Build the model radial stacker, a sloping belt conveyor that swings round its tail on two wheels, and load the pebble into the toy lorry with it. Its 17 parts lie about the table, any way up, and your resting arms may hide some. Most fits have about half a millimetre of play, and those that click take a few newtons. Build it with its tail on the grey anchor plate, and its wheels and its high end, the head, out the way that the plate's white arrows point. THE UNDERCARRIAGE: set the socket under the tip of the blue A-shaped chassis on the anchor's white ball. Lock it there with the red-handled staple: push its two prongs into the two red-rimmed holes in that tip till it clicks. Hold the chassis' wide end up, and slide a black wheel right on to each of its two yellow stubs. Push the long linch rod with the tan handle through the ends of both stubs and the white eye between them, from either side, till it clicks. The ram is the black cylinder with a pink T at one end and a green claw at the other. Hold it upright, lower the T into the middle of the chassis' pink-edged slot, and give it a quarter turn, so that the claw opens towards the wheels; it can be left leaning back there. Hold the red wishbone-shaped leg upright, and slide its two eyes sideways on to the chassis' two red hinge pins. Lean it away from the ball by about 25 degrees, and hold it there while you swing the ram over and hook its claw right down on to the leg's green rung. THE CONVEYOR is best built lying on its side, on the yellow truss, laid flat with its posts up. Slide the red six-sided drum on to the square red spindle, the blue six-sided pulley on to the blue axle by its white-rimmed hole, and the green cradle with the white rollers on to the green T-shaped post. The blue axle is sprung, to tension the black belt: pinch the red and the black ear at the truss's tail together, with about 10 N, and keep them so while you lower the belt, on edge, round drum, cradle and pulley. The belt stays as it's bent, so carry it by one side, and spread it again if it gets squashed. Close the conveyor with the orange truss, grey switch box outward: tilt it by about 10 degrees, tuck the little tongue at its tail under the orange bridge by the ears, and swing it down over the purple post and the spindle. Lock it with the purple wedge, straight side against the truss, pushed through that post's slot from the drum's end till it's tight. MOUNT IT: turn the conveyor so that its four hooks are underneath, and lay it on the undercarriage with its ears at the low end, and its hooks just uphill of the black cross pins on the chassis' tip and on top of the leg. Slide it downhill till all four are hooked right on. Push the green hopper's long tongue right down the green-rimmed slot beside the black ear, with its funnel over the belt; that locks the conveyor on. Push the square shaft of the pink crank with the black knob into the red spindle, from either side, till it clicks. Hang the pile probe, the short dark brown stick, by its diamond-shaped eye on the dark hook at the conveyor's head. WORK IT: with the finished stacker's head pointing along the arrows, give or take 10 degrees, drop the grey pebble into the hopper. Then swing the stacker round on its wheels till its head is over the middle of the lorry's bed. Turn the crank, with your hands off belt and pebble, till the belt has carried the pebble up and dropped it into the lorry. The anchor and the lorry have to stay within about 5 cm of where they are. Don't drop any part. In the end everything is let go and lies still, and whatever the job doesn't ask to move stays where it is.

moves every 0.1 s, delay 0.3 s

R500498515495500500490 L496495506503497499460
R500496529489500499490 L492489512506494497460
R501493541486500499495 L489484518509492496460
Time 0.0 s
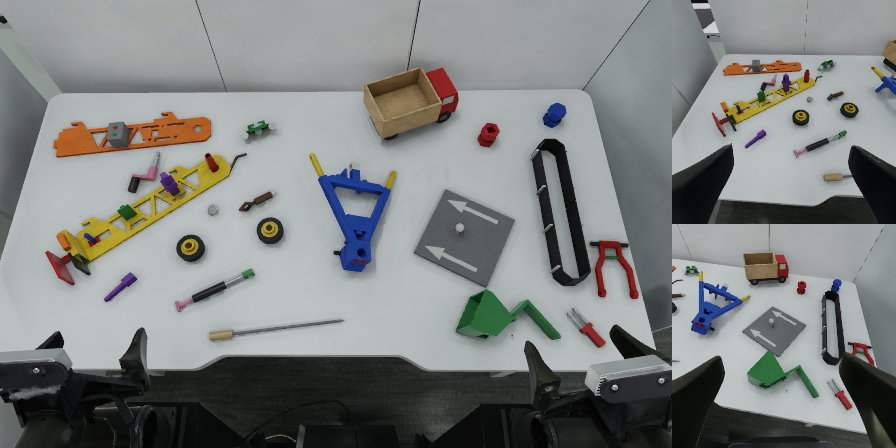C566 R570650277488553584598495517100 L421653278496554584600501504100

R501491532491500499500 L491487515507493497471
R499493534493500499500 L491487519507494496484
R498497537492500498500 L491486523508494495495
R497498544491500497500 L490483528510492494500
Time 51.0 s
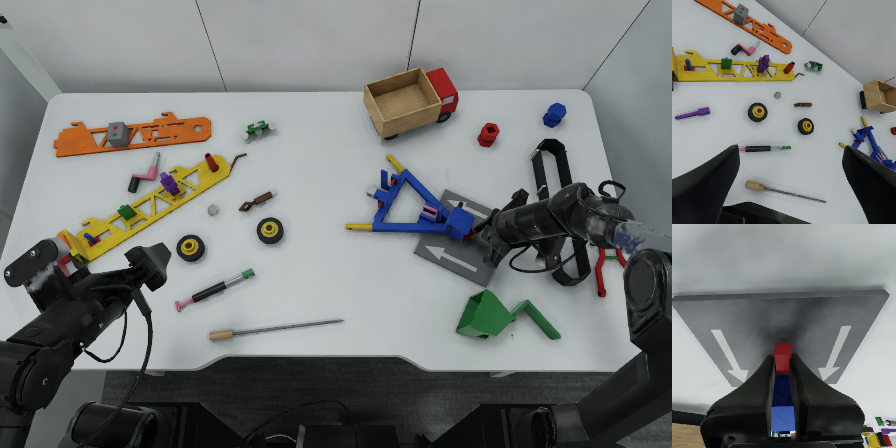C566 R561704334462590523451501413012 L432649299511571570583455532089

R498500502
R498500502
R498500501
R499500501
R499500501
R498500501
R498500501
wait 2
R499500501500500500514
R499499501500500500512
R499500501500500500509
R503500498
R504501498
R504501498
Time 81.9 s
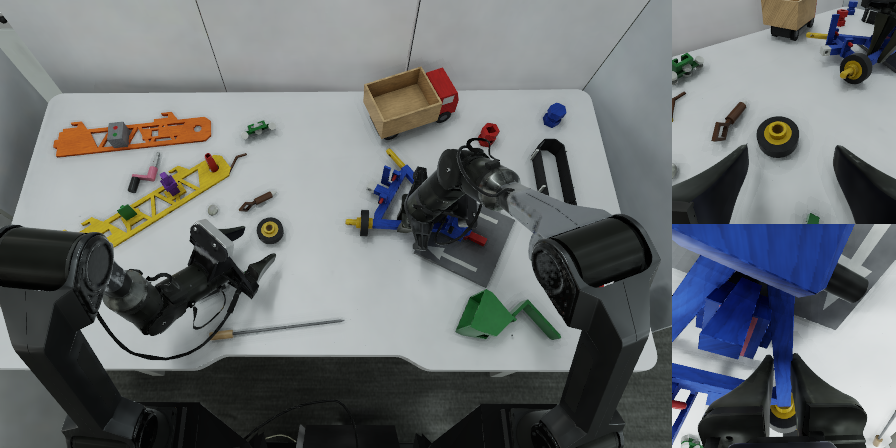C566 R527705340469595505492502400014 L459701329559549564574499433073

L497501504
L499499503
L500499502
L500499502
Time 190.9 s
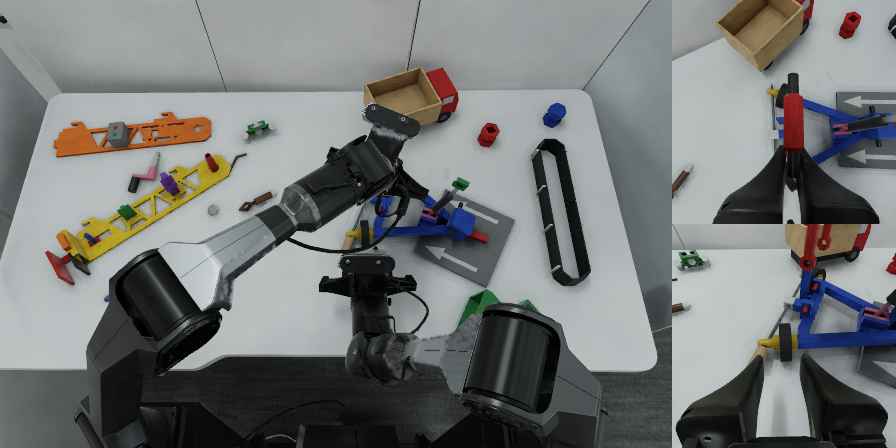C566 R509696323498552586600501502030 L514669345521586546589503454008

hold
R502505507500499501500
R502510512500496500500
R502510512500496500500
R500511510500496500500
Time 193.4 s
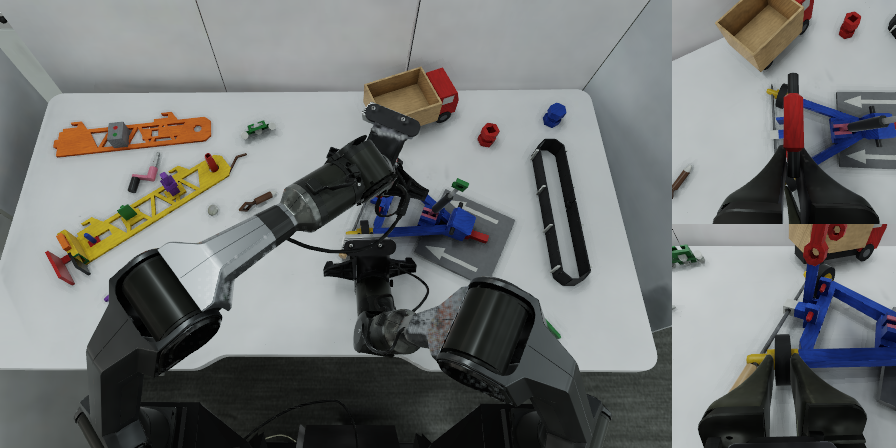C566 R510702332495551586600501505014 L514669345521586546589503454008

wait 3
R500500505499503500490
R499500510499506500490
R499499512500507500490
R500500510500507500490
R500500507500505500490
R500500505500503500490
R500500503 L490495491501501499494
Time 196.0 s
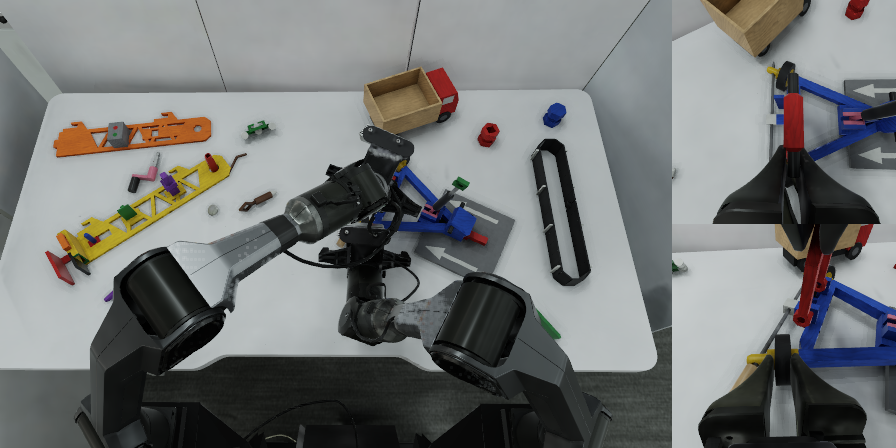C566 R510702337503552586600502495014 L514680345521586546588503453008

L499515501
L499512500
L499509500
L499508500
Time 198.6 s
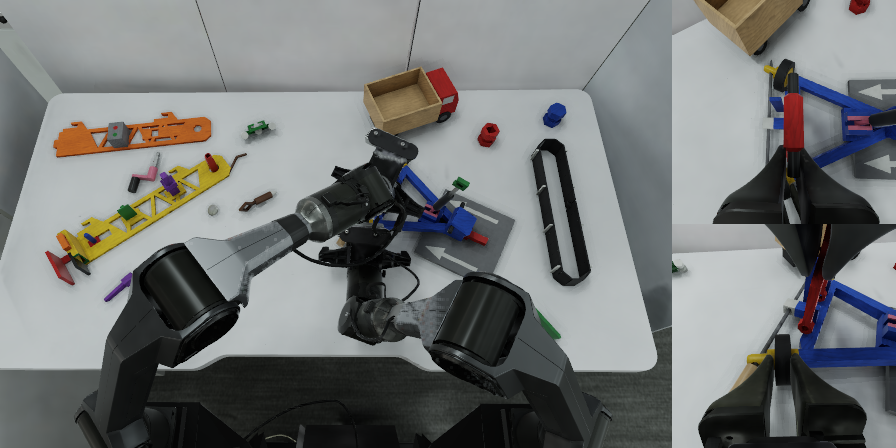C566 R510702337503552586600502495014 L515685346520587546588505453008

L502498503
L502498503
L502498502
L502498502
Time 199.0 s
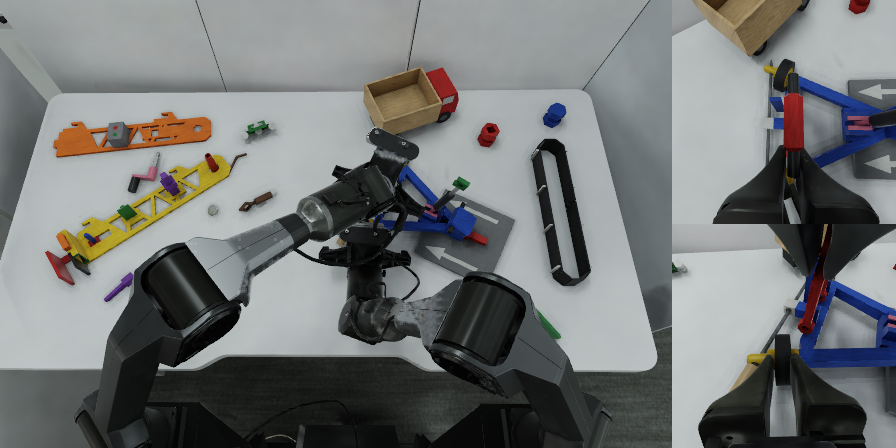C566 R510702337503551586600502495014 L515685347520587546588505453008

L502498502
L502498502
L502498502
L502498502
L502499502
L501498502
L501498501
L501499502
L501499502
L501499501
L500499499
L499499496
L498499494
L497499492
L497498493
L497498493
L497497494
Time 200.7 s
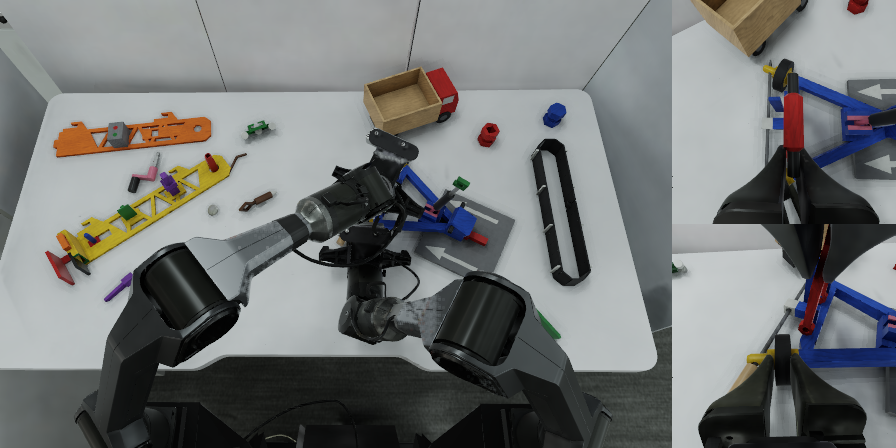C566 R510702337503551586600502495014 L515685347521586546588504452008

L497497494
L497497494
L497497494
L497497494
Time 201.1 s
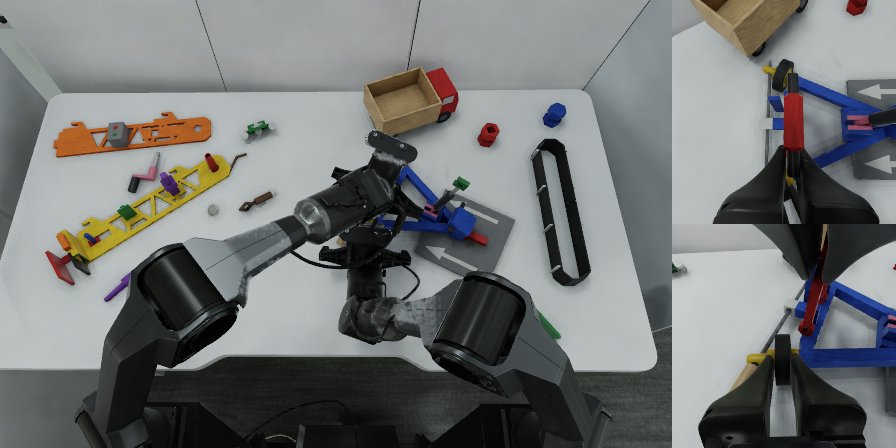C566 R510702337503551586600502495014 L515686347521586547588504452008

L497498495
L496500496
L496503496
L497503497
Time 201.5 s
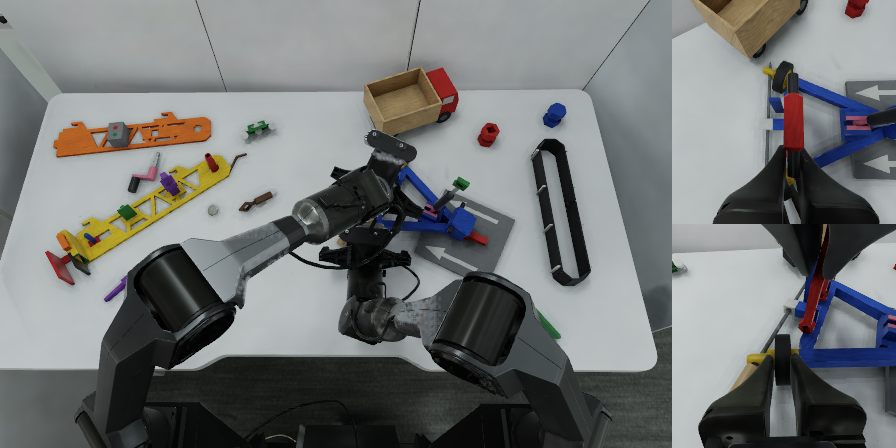C566 R510702337503551586600502495014 L515684346522585547588504452008

L498503497
L498503497
L498503498
L499502499
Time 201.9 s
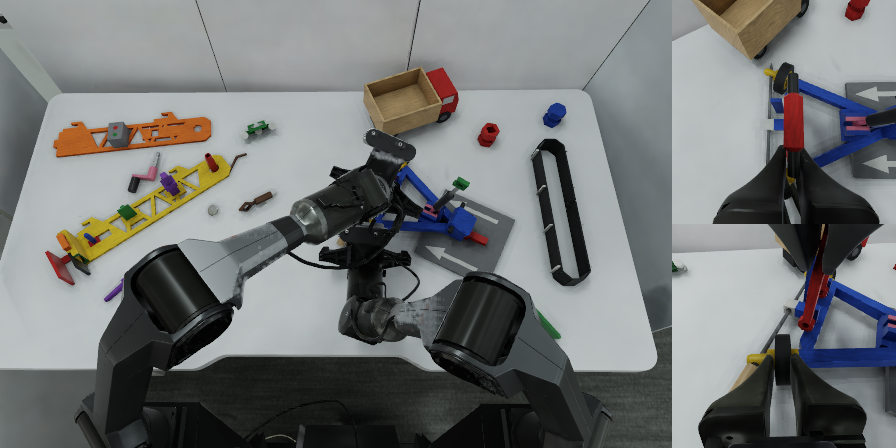C566 R510702337503551586600502495014 L515684346522585547588504452008

hold
hold
hold
hold
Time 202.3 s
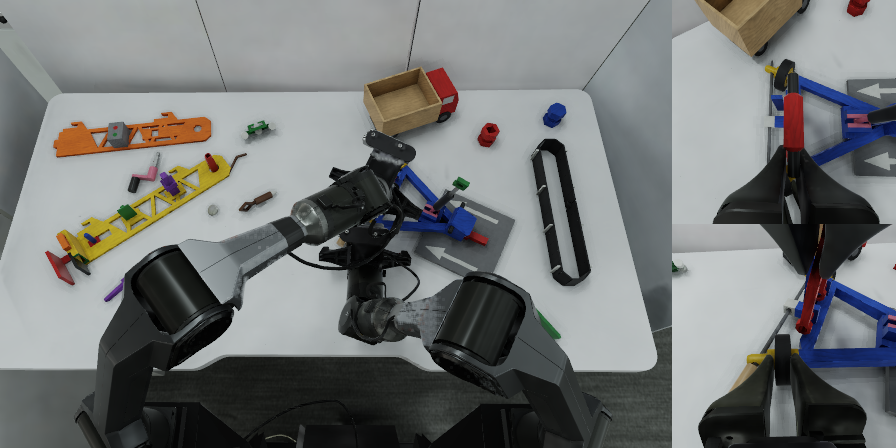C566 R510702337503551586600502495014 L514684346521586547588504453008

L500501499501501499494
L501500499
L502499501
L505496504502501498494
L506495506
L506495508
L507496509
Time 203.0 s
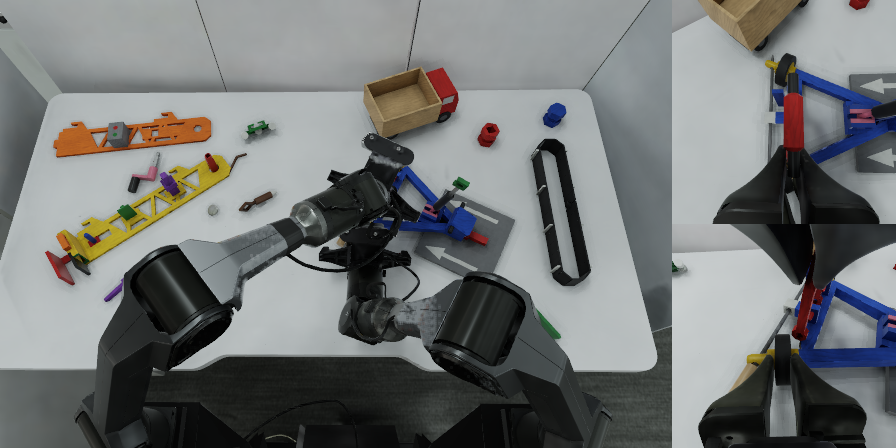C566 R510702337503551586600502495014 L514686345520586546588505452008

L506499509
L503502507
L503502506
L502500505
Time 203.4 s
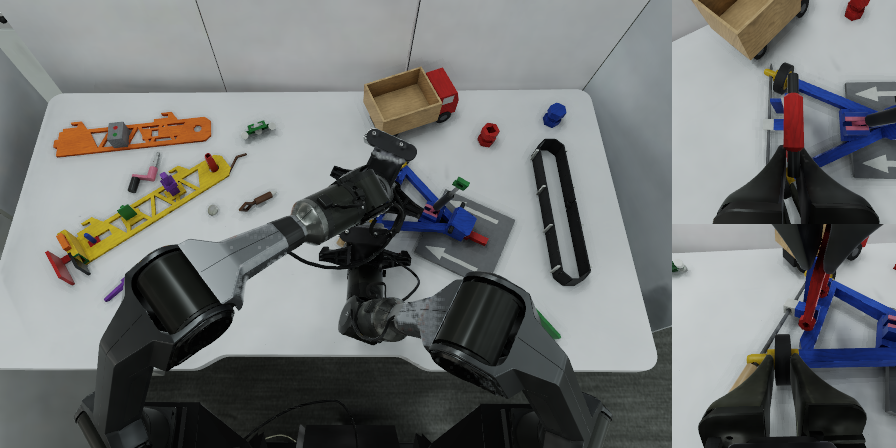C566 R510702337503551586600502495014 L515684346522585547588504452008

L502500504
L502500504
L502500504
L502500503
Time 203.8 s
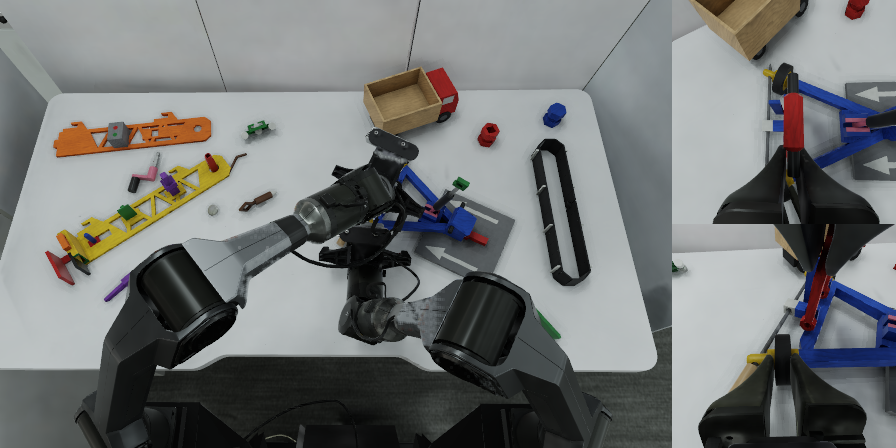C566 R510702337503551586600502495014 L516684347522585547588504452008

L502500502
hold
hold
hold
hold
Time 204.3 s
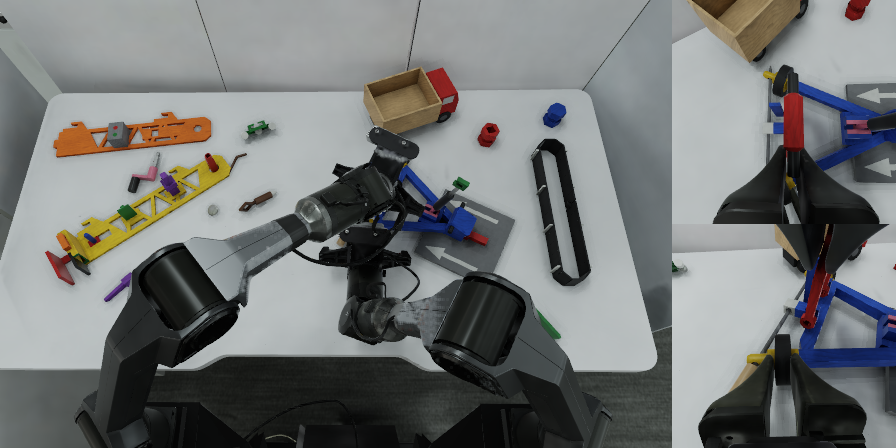C566 R510702337503551586600502495014 L516684348522585548587505452008

L502499503
L503499506
L503500506
L501500504
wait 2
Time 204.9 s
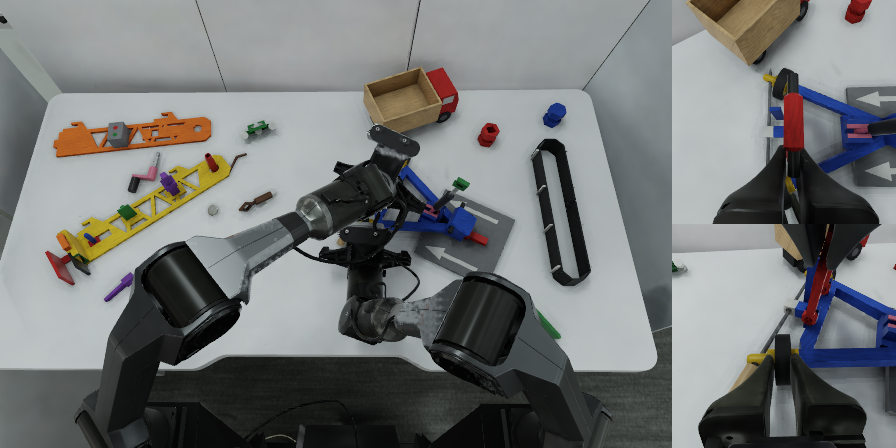C566 R510702337503551586600502495014 L516684349522585548587504452008

hold
L498500502498500495494
L495499503495500490494
L493499505494501486494
L492500505493501484494
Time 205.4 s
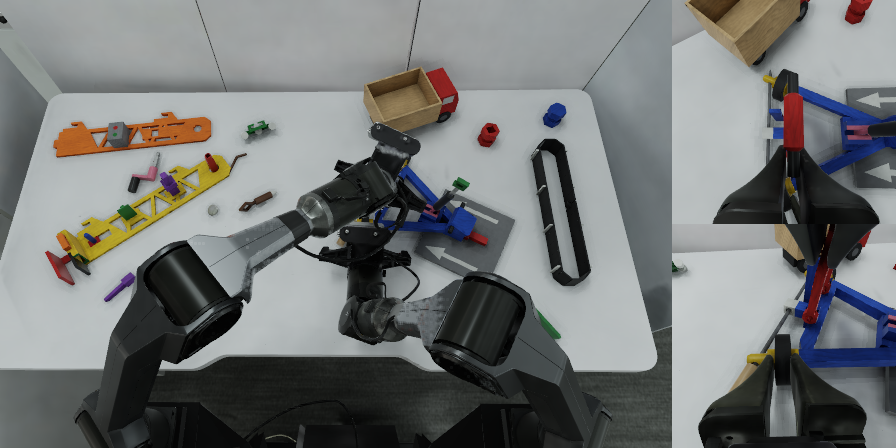C566 R510702337503551586600502495014 L517684349522585547587504452008

L492501505493500484494
L492501505493500484494
L492502505494500485494
L493502504494500486494
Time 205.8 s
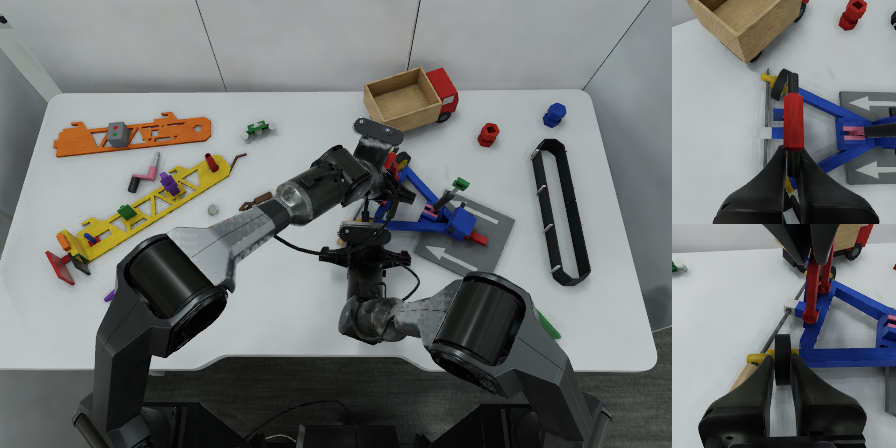C566 R510702337503551586600502495014 L515685350534585540587488452008

L494502503496500489494
L495502503496500489494
L494502503495500489494
L495502503496500490494
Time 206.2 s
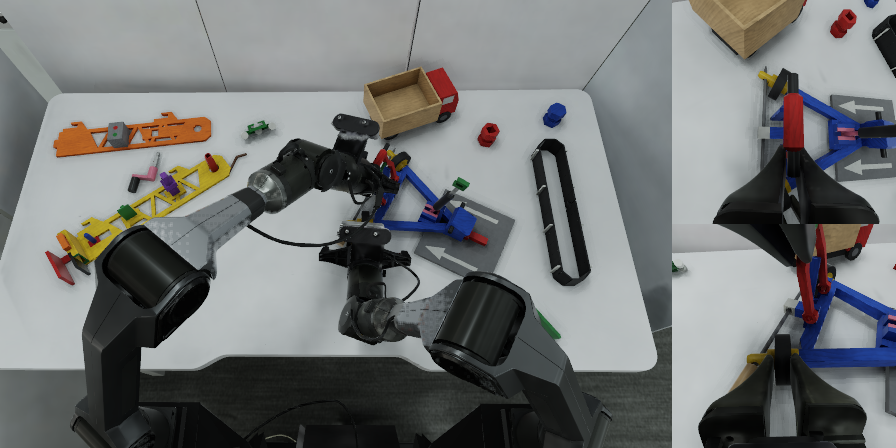C566 R510702337503551586600502495014 L512686352548582533584470454008

L497501502498500494494
L499500501499500497494
hold
hold
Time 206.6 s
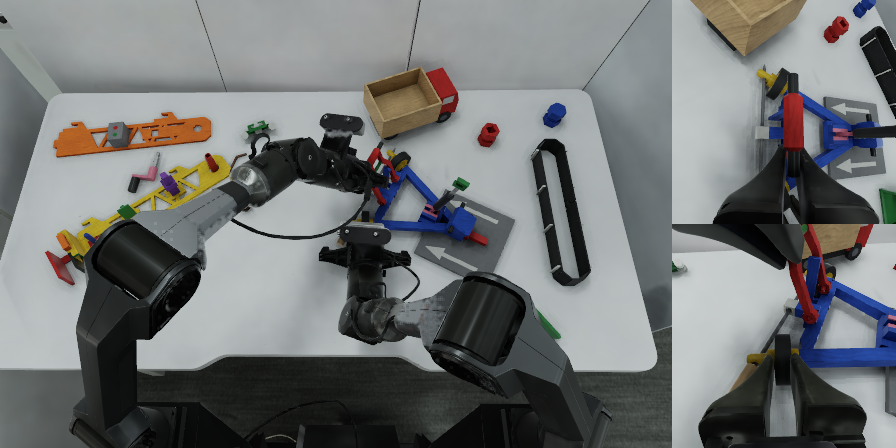C566 R510702337503551586600502495014 L511686353556577529580458456008

hold
R500500500500500500514
R500500500500500500512
R500500500500500500509
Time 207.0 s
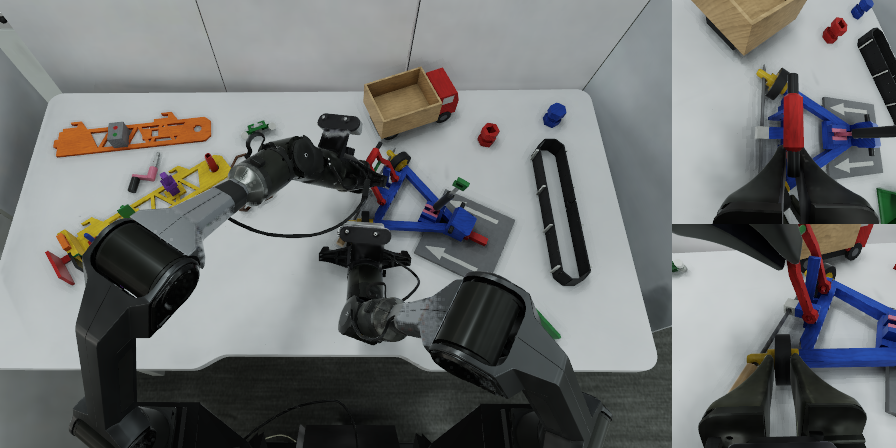C566 R510702337503551586600502495014 L510686353558577528579457456008

hold
hold
hold
hold
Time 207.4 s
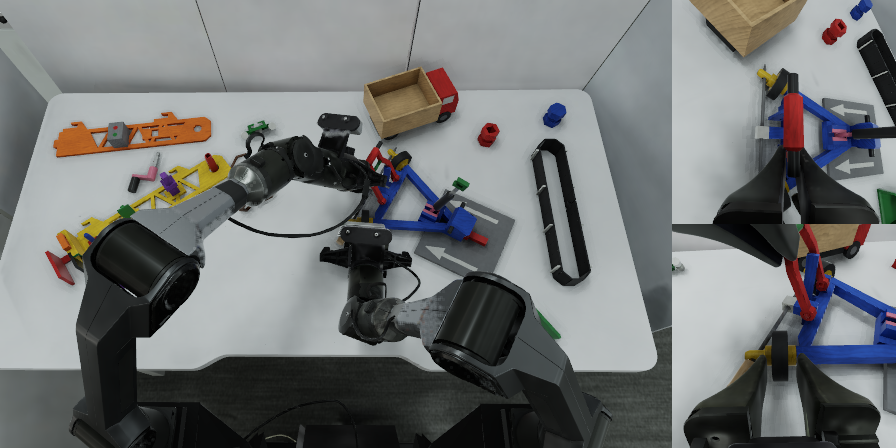C566 R511703337504552585600502495024 L511687353558576529579457456008

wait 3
R499493489
R498486477
R498486470498500503500
R498488470495500506500
R502495478491502511514
R505501483487503515514
R510503489486506518507
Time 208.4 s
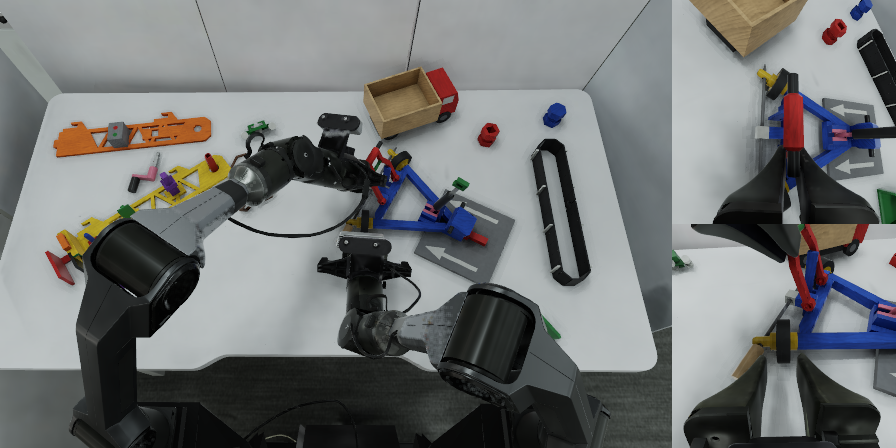C566 R510700330502553585600503496024 L511687353558576529579457456008

R514502494486508519500
R519500498486510519500
R520498500487511519500
R521497502488512519500
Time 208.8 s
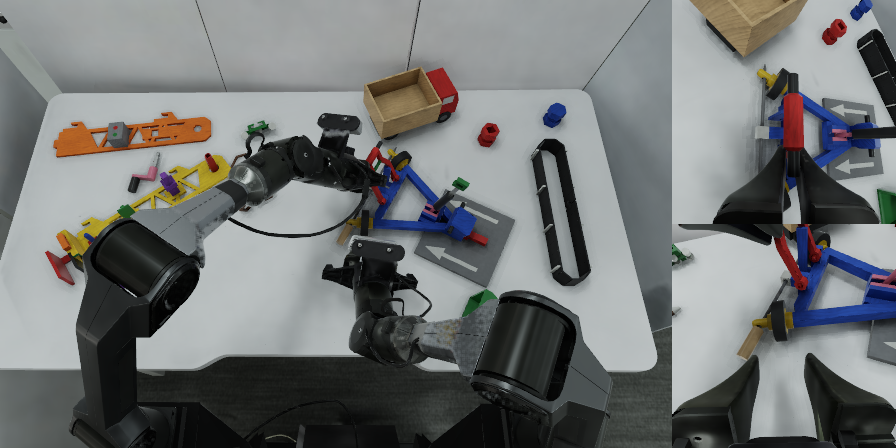C566 R510700325496562578599515493038 L511687353558576529579457456008

R522496502489512519500
R523494503490513519500
R523493502490513518500
R523492503491513518500
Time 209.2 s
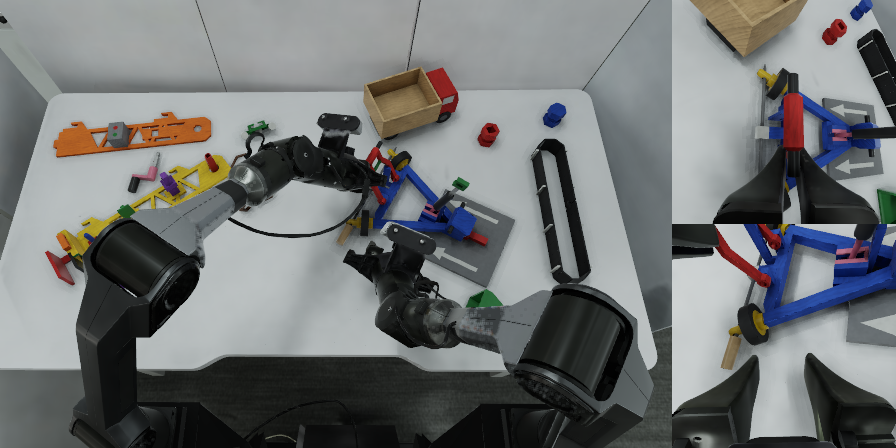C566 R518699325492573568590535474038 L510687353558576529579457456008

R523492502491513518500
R523492502492514518500
R523491501492514518500
R523490501493514518500
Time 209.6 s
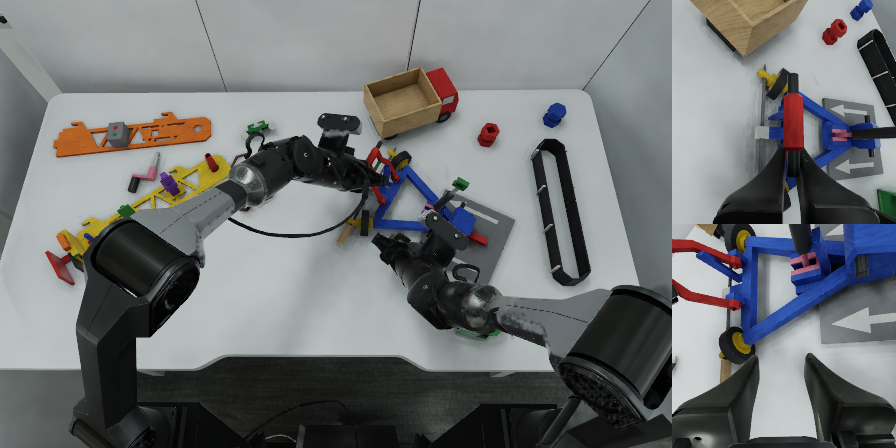C566 R526697326487577562576548456038 L510687353558576529579457456008

R522490500493514518500
R522490500493514519500
R521489500494514519500
R520489499494514519500
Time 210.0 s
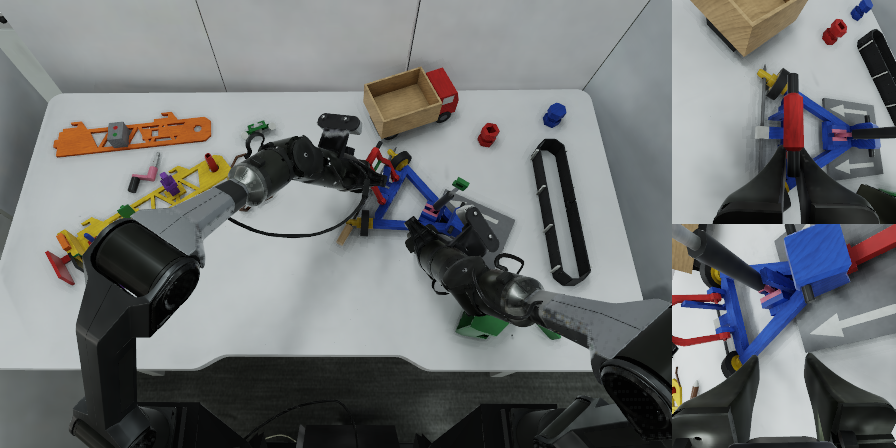C566 R534695327482579558556557440038 L510687353558576529579457456008

R519488499495514518500
R519488499495513519500
R518487499495514519500
R516487498495514520500
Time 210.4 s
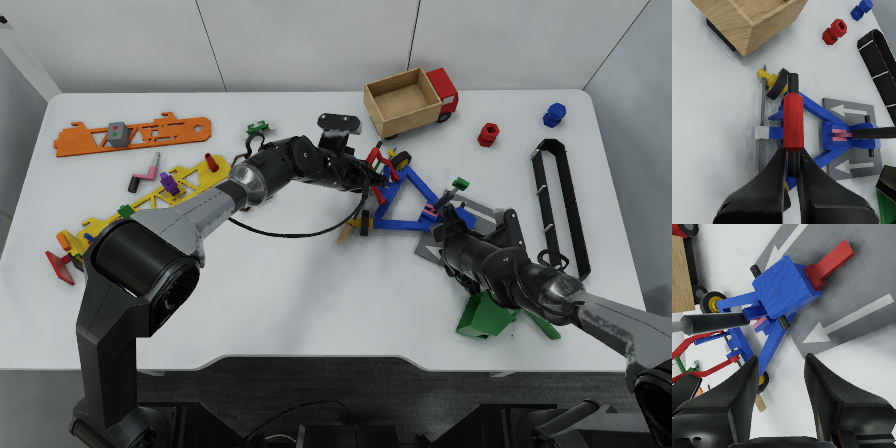C566 R542691328476579556531561427038 L510687353558576529579457456008

R515486498495514520500
R514486499496513520500
R514486500496513520500
R512485500495512521500
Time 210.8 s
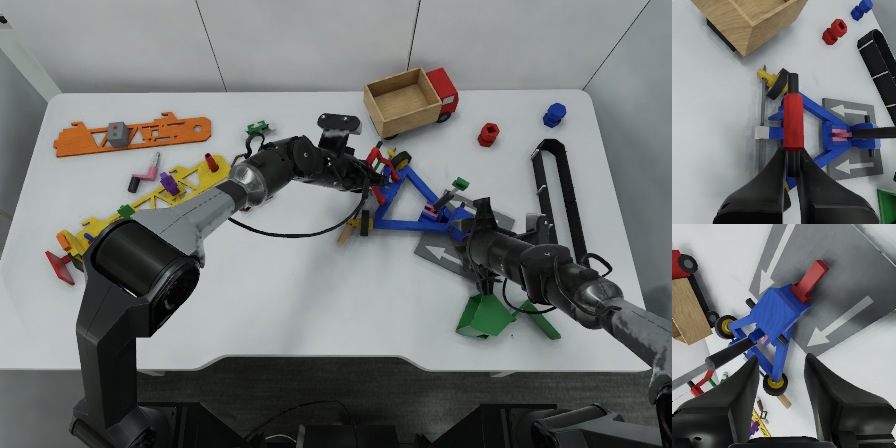C566 R549688328470577557506561421038 L510687353558576529579457456008

R511484501495513522500
R508483503495512522500
R507482505495510522500
R505482508495508522500
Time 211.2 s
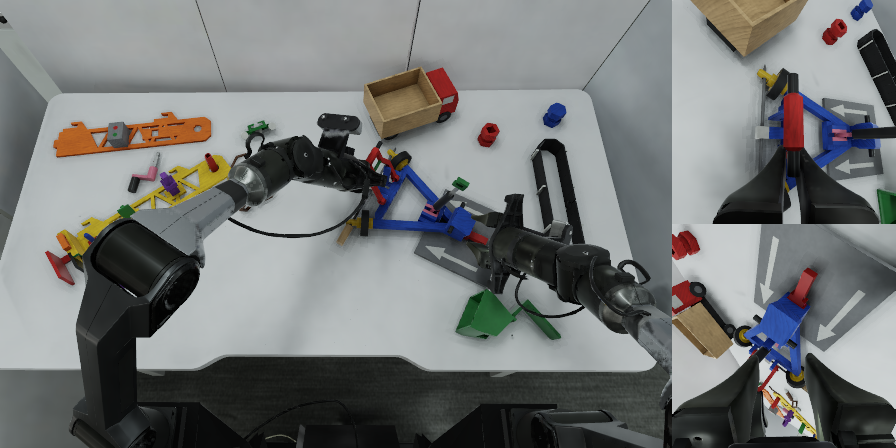C566 R555684328464573558480555419038 L510687353558576529579457456008

R503483510494506523500
R499488512492504523500
R496491513491502523500
R491495515490499522500
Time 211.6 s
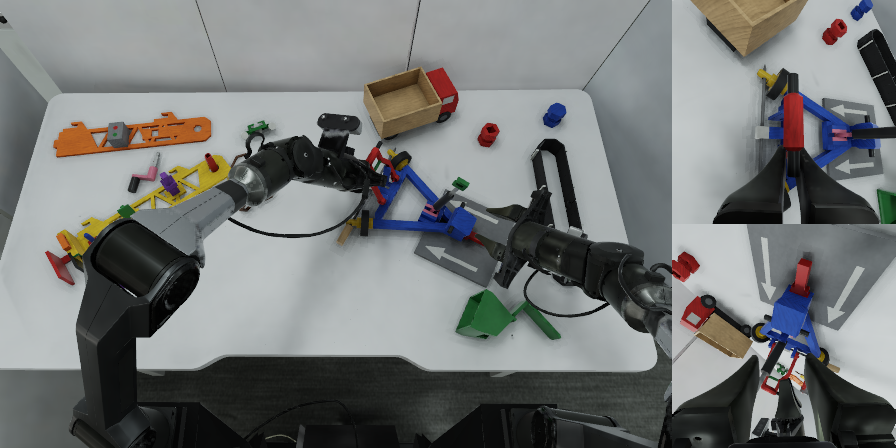C566 R558679330455566560457543420038 L510687353558576529579457456008

R488499515489497521500
R489500511492497516500
R489501508494496512500
R490502506495496508500
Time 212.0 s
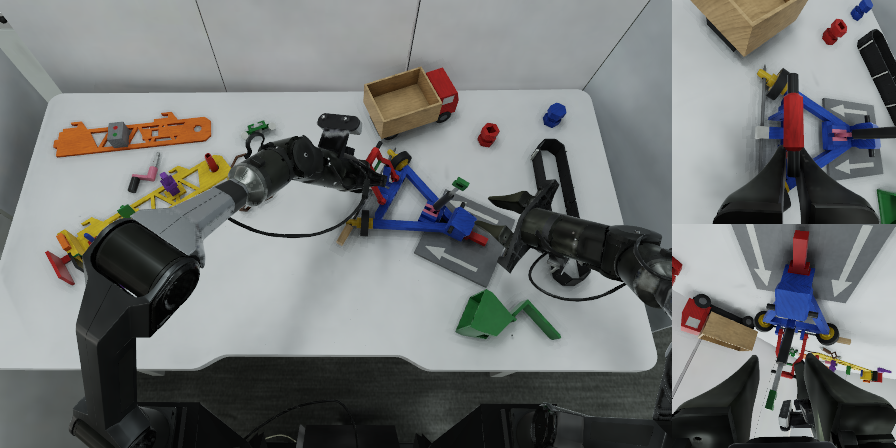C566 R558677334442560555447523419038 L510687353558576529579457456008

R491502507496496507500
R491502506496497507500
R490502505496496507500
R489502504496496507500
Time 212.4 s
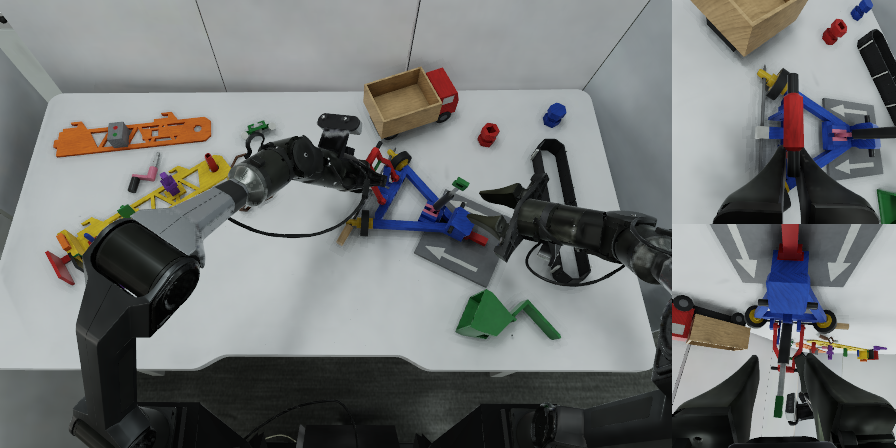C566 R555679337433556549447511416038 L510687353558576529579457456008

R489501504496496506500
R492500502497497505500
R494499501499498503500
R495498500500498502500
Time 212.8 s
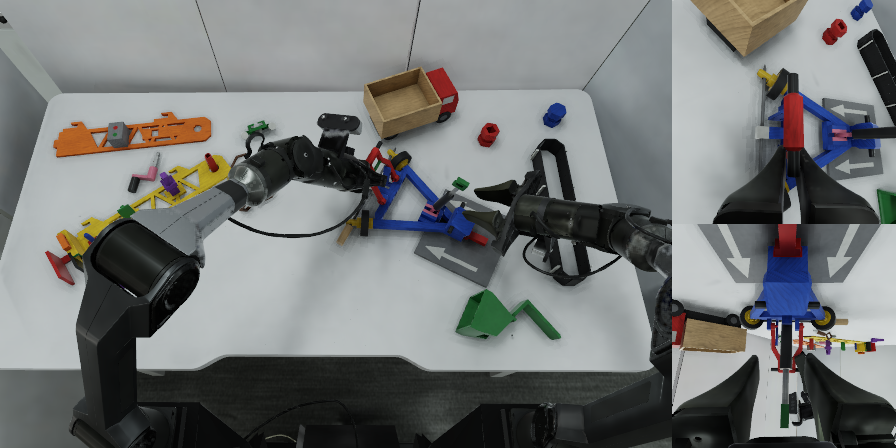C566 R553680339429554546448504415038 L510687353558576529579457456008

R496498500
R496498500
R496498500
R497498500
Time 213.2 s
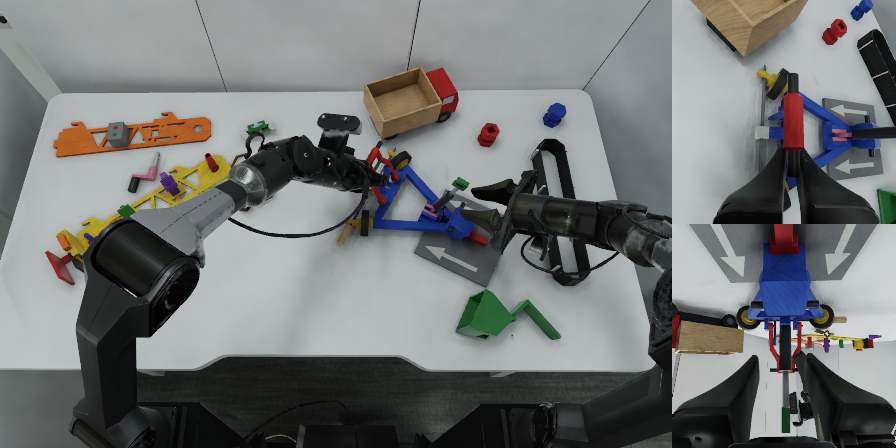C566 R553681339428554544449502414038 L510687353558576529579457456008

R498498500
hold
hold
hold
hold
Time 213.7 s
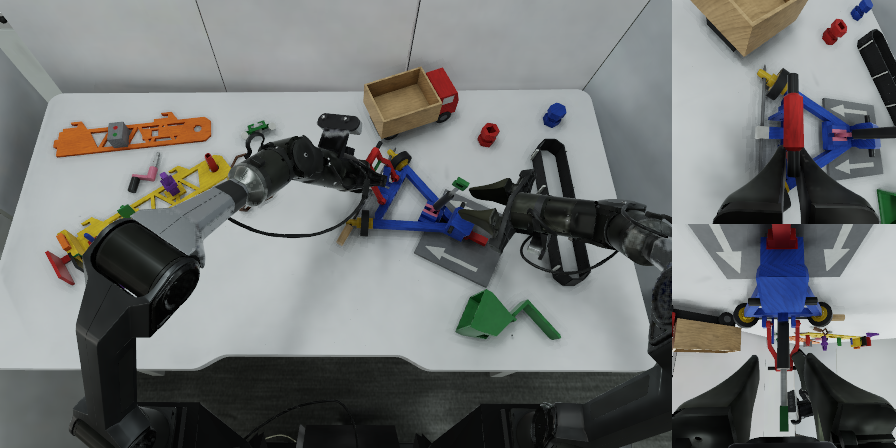C566 R552680339427553543450501413038 L510687353558576529579457456008

R494507503501499502500
R489512506502498503500
R489511506502498503500
R490507508502499502500
R490505508
R490504508
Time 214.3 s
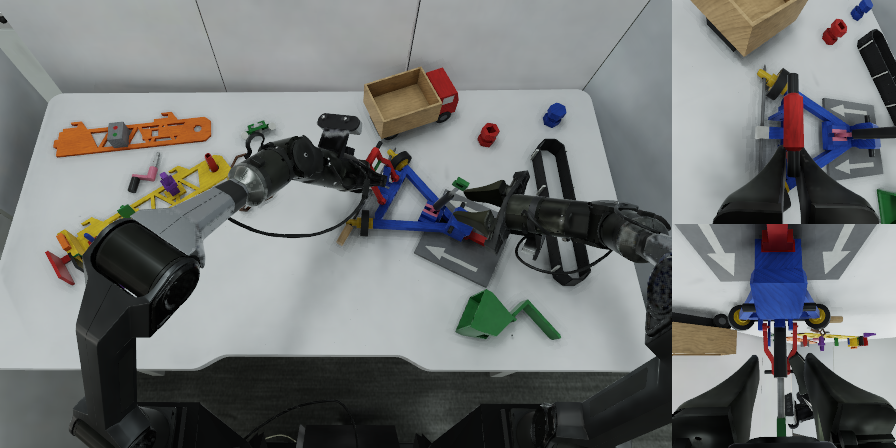C566 R550683340425551541452500412038 L510687353558576529579457456008

R493504507
R496504507501502501500
R497505507
R496505508
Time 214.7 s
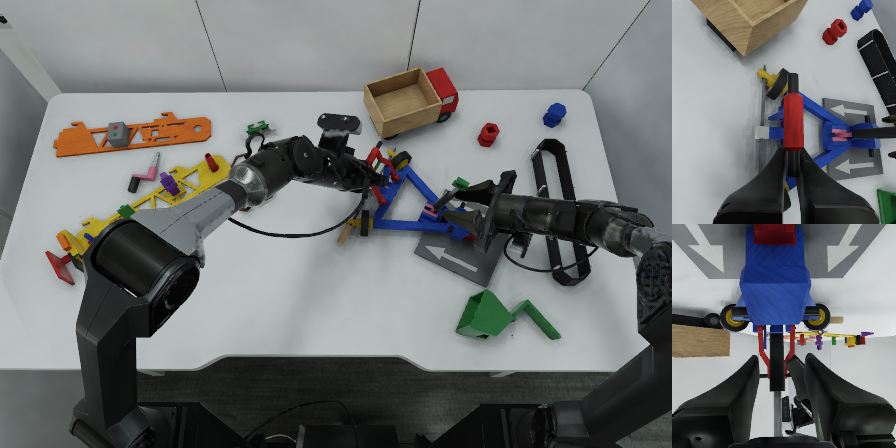C566 R546685341423549540454500411038 L510687353558576529579457456008

R497503507
R498503506
R499503505
R500502505501502499495
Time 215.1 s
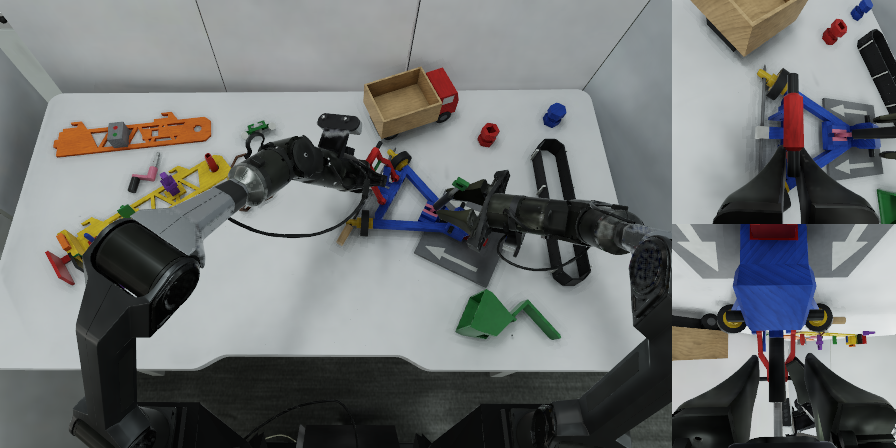C566 R544686342422548540454500411038 L510687353558576529579457456008

R501501504501502499495
R502501504501502499495
R502501503500502499495
R502501503500502499495
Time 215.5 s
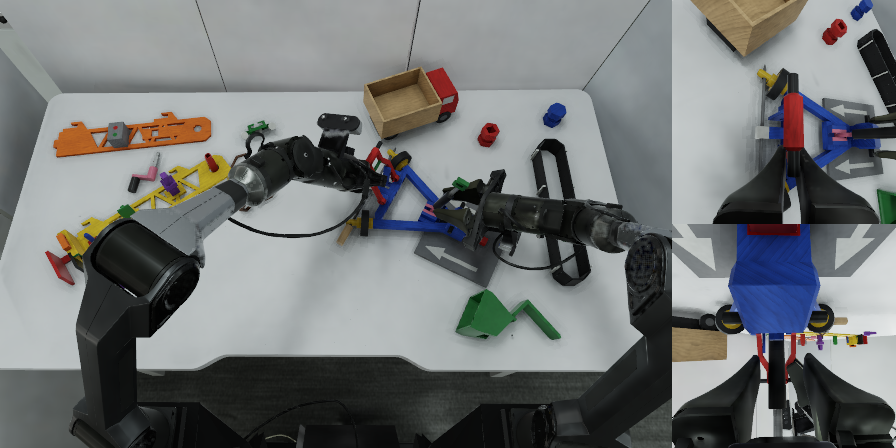C566 R543687343422548541454500411035 L510687353558576529579457456008

R502501502500502499495
R501500502500501500495
R501500501500500500495
hold
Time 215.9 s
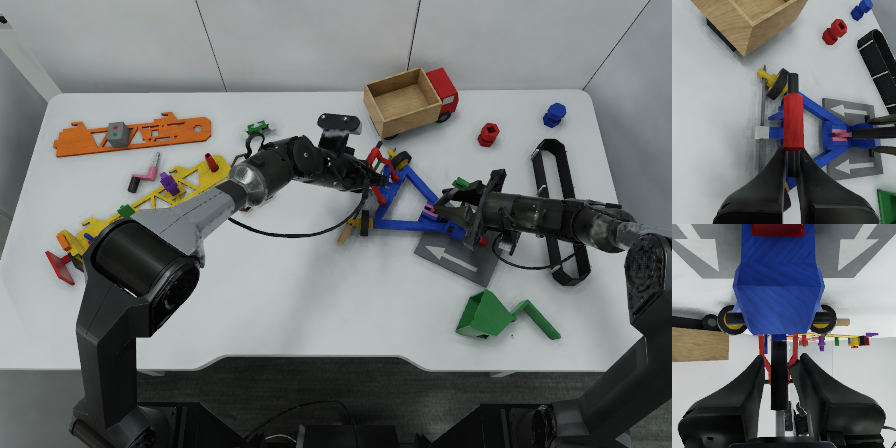C566 R543687343423549541453501412028 L510687353558576529579457456008

hold
hold
hold
hold
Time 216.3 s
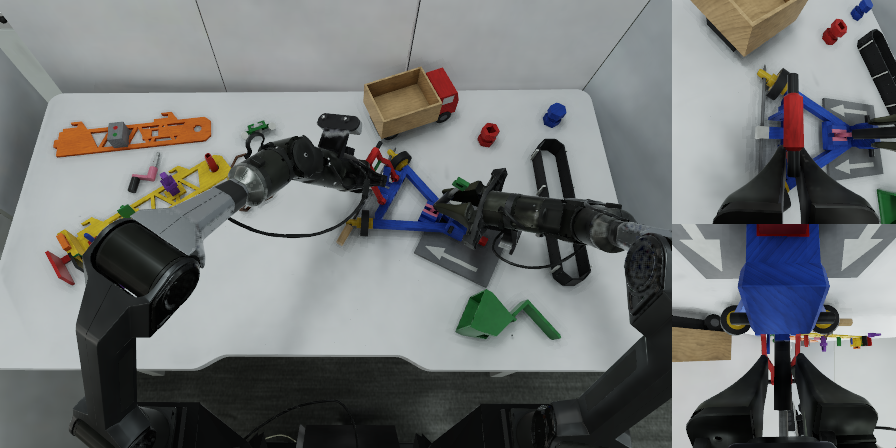C566 R543687344424549542452501412022 L510687353558576529579457456008

R500500499500500500495
R500500499500500500495
R500500499500500500495
R500500499500500500495
R500500499500500500495
R500500499500500500495
R499500499500500500495
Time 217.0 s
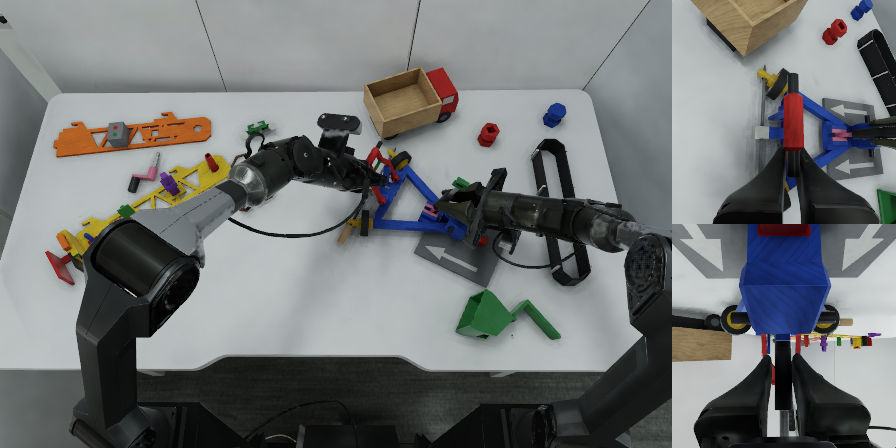C566 R543687344424549542452501412016 L510687353558576529579457456008

R499500499500500500495
R500500499500500500509
hold
hold
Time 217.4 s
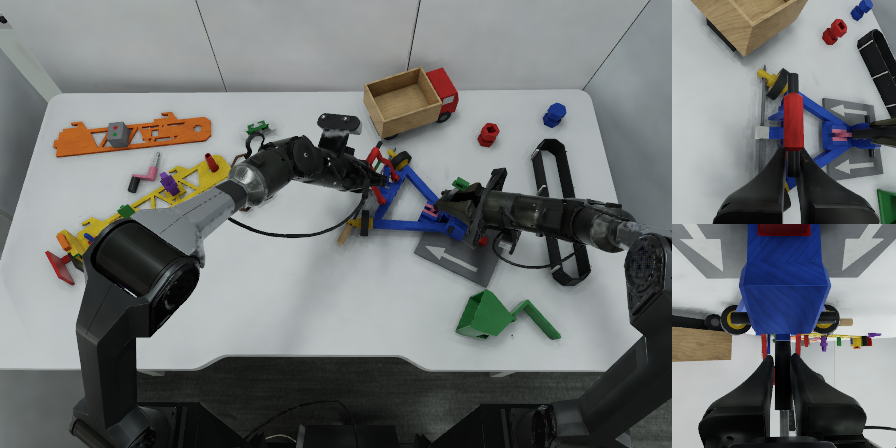C566 R543687344424549542452501412013 L510687353558576529579457456008

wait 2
R493500503496501494500
R487499507492503489500
R481500511490504484500
R479503512489503482500
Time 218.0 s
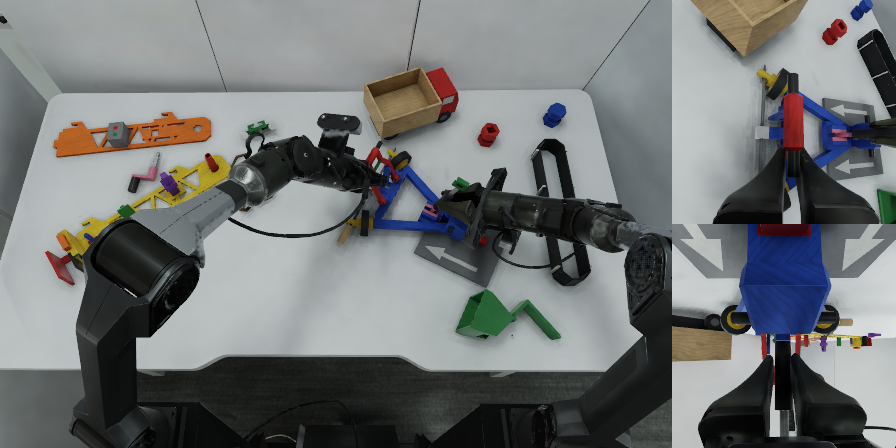C566 R543687344424549542452501412014 L510687353558576529579457456008

R480506512490502482500
R483507510491501484500
R486507508493501487500
R490506506495500492500
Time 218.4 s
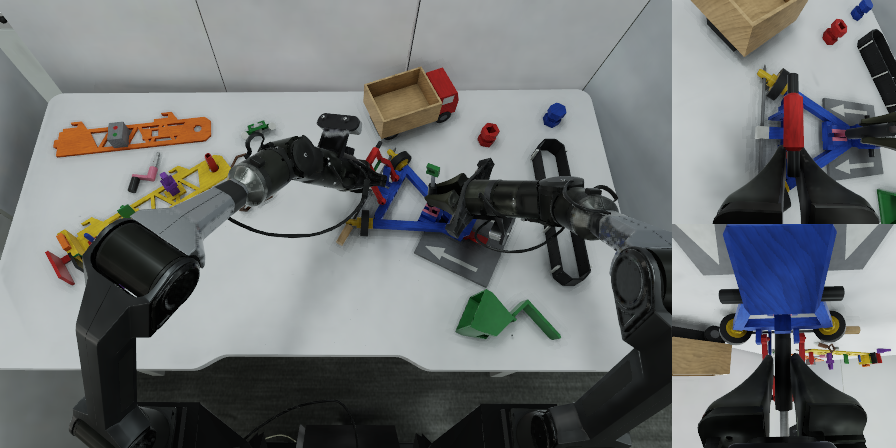C566 R538688347434565539450500414014 L510687353558576529579457456008

R491506506496500494500
R491507505496500494500
R491507505496501493500
R491508505496501493500
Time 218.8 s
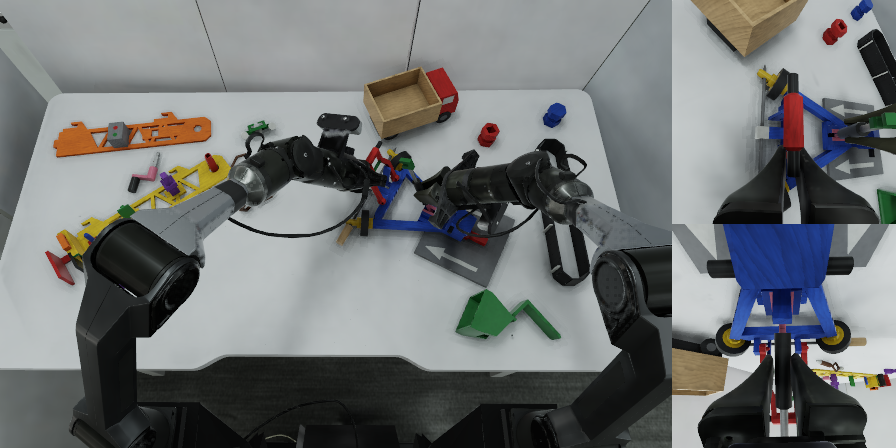C566 R534689349444576533450501414014 L510687353558576529579457456008

R493506504497501495500
R494506504498500496500
R494506504498500496500
R495505503498500497500
